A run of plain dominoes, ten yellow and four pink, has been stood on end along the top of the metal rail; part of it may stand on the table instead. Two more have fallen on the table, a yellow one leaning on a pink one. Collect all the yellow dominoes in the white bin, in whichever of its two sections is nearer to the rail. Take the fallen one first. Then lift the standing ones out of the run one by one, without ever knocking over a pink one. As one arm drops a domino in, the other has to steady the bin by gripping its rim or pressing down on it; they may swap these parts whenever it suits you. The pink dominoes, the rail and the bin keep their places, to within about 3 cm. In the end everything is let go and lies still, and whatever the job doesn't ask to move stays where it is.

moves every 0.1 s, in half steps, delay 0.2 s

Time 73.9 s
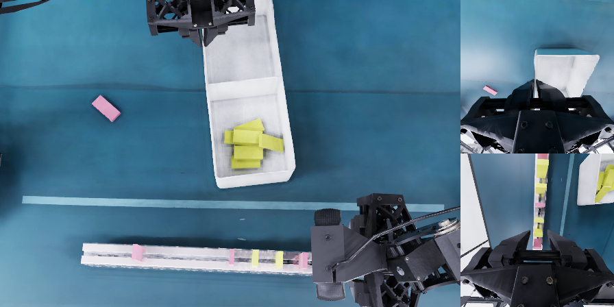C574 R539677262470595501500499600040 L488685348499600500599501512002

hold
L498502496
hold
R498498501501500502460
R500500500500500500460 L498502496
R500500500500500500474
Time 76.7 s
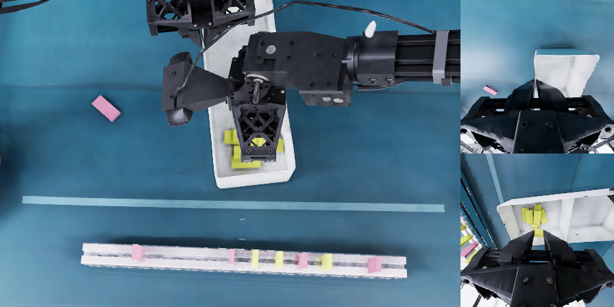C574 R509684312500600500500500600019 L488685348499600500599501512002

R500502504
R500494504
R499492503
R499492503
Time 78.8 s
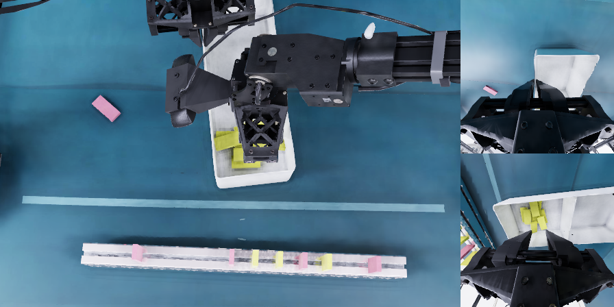C574 R511679312500600500501500600032 L488685348499600500599500512002

R536430387502502521500
R550466357501498520506
R557482354500498518506
R560490359500500518506 L498502496
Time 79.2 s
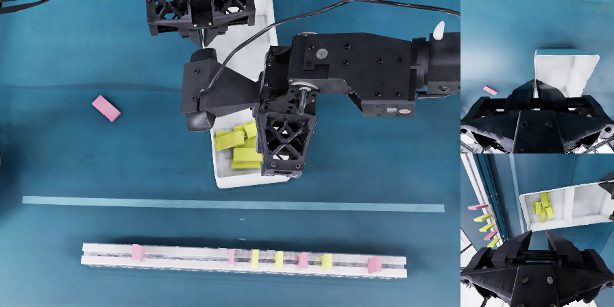C574 R516663297487599501504499600035 L488685348499600500599500512002

R560492363500500518500
R556500372502500517500 L498502496
R551508381503498514500 L498502496
R538538417502498508500
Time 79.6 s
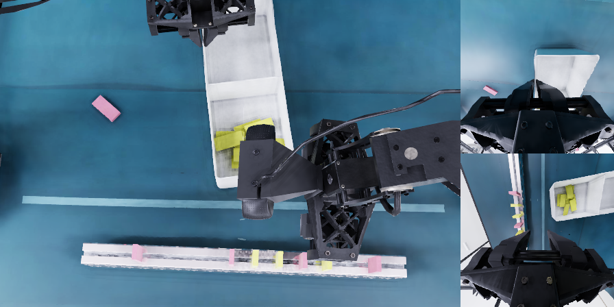C574 R525660274475597502506500600041 L488685348499600500599500512002

R526562446
R513582477
R508590489
R506580495
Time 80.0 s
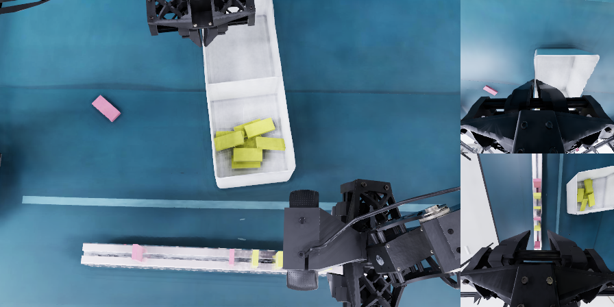C574 R530665263469595501506501600041 L488685348499600500599500512002

R506566495
R507546496
R508532494
R507526496
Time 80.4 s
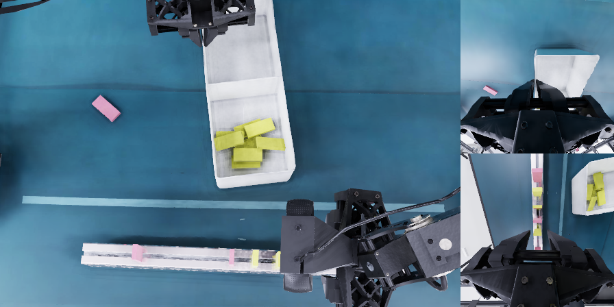C574 R530674263469595502506500600041 L488685348499600500599500512002

R508522494
R509522495
R509522495
R507516496
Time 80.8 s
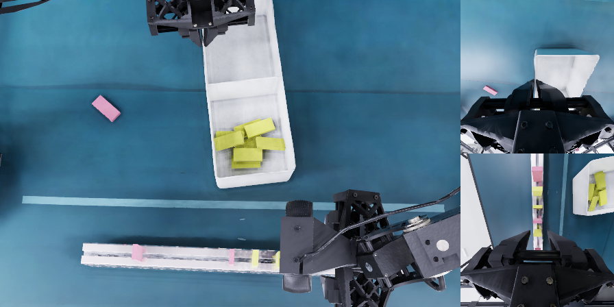C574 R530675263470595502506500600041 L488685348499600500599500512002

R504510498
R502506499
hold
hold
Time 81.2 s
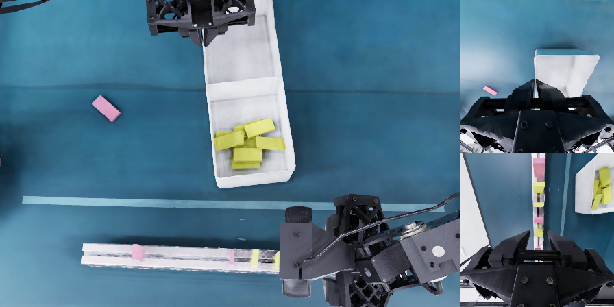C574 R531677262471596502505499600041 L488685348499600500599500512002

hold
hold
R500500500501500502460
R499500498501500502460
R499498498501500502474
